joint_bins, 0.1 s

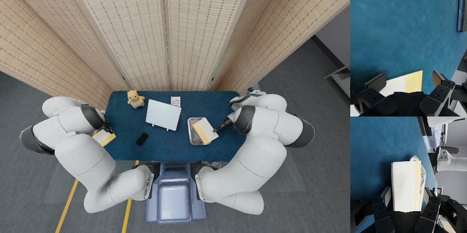R joints -16 42 -15 -113 31 88 51, 349 -343 42, -48 76 -43, -21 38 90, 60. L joints 23 42 23 -104 -16 104 53, 343 568 25, -43 -45 -78, -53 -57 62, 85. Camera 140 -15 884, 38 2 -93, 2 -100 -1

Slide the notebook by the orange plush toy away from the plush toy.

126 130 128 131 128 124 128 140 128 127 128 128 128 128 128 255
